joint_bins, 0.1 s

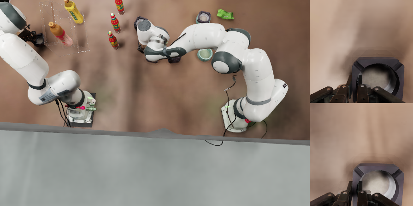R joints 49 48 14 -85 -15 130 77, 352 96 27, 0 -1 -100, -16 -99 1, 12. L joints 31 26 12 -124 -10 150 27, 405 922 27, 0 0 -100, 41 -91 0, 12. Camera -202 12 1210, 18 1 -98, 6 -100 0

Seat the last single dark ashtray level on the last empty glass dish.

127 124 128 124 128 129 128 0 127 125 129 125 129 128 128 0
